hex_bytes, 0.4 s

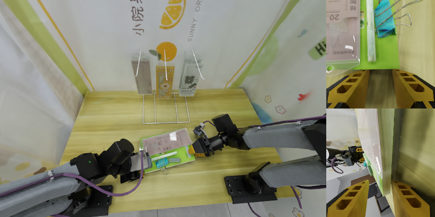R 149 582 161, -87 42 -25, 43 90 4, 41. L -74 602 102, 56 82 11, 22 -2 -97, 43. Camera 620, 3 83 56, 100 -3 0

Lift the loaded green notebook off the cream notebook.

8057BB7B4A647CD7DF92483A7FD8288097F58028BC
